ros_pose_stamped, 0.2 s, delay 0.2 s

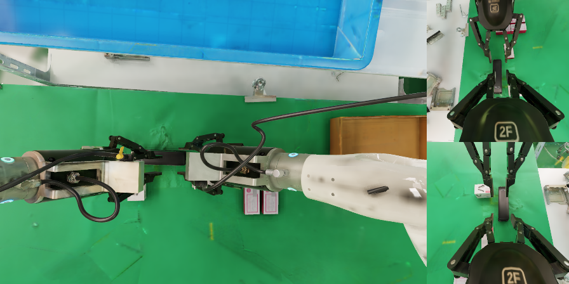R 418 -1 48, 2 64 -76, 100 -6 -2, 48. L 414 57 83, -3 -60 -80, -100 5 0, 29. Camera 467 -11 679, -1 -9 -100, -2 -100 9
right_pose: {position: {x: 0.4183, y: -0.0013, z: 0.0481}, orientation: {x: -0.685, y: -0.643, z: -0.244, w: 0.241}}
right_gripper: {position: 0.0477}
left_pose: {position: {x: 0.4141, y: 0.0566, z: 0.0833}, orientation: {x: 0.654, y: -0.686, z: 0.222, w: 0.230}}
left_gripper: {position: 0.0286}

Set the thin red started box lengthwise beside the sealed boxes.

right_pose: {position: {x: 0.4144, y: -0.0159, z: 0.0859}, orientation: {x: -0.689, y: -0.669, z: -0.203, w: 0.193}}
right_gripper: {position: 0.0480}
left_pose: {position: {x: 0.3821, y: 0.1021, z: 0.0883}, orientation: {x: 0.653, y: -0.665, z: 0.254, w: 0.260}}
left_gripper: {position: 0.0761}
